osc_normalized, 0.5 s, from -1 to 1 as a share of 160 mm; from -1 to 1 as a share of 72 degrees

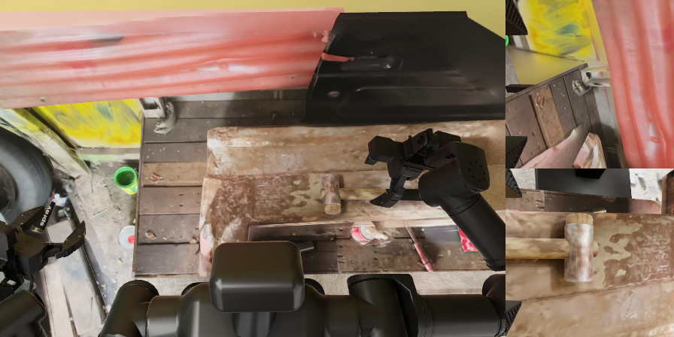R 331 -316 264, -9 34 -93, 99 -3 -11, 108. L 266 454 301, 76 -30 -58, -36 -93 1, 108. Camera 11 1 1297, 34 -1 -94, -3 -100 0

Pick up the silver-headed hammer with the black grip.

[-0.056, 0.152, -0.371, 0.006, 0.009, 0.003, -1.00, 0.000, 0.000, 0.000, 0.000, 0.000, 0.000, -1.00]
